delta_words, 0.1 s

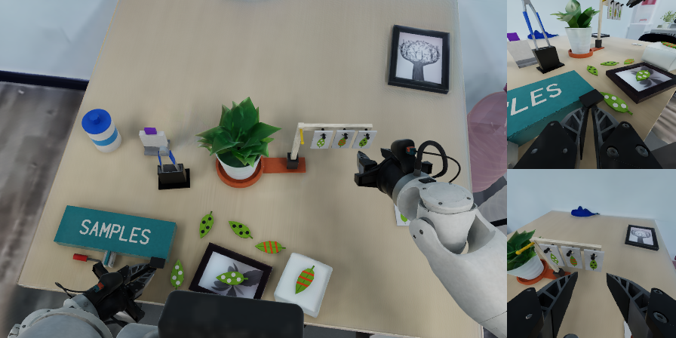R 244 806 417, -20 60 78, 98 6 21, 45. L -224 968 224, 62 48 62, 70 0 -71, 4. Camera 988, 0 90 43, 100 0 0

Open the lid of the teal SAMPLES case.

R right 0 tipaway 0 close 1 L right 6 away 4 tipaway 0
